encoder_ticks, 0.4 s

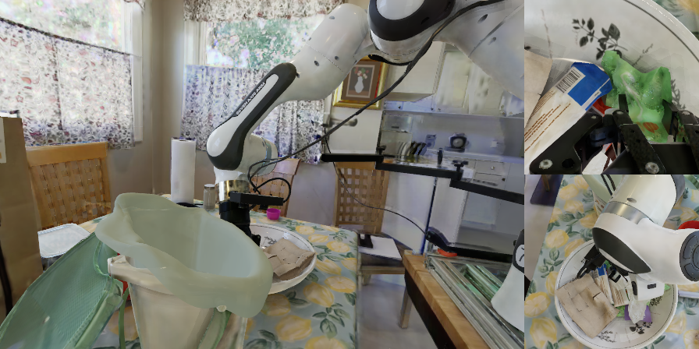R joints -25 48 8 -99 17 122 6, 536 -90 45, -27 46 -85, 64 75 20, 36. Camera 419 466 408, 15 -97 -21, -98 -17 8
1763,2599,2141,921,2238,3439,2121,36

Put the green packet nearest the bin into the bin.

1757,2565,2141,871,2232,3466,2092,0
